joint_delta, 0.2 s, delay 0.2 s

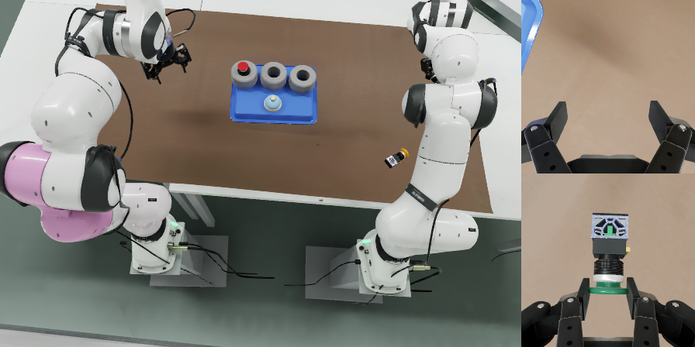R joints -1 52 -17 -61 -1 97 134, 675 -594 19, -31 -21 -93, -56 83 0, 40. L joints 1 -23 -11 -134 -4 112 142, 435 357 212, 0 0 -100, -56 83 0, 84. Camera -214 19 1117, 35 2 -94, 9 -100 1

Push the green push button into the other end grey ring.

R502492499498499494499460 L500500500500500500500501
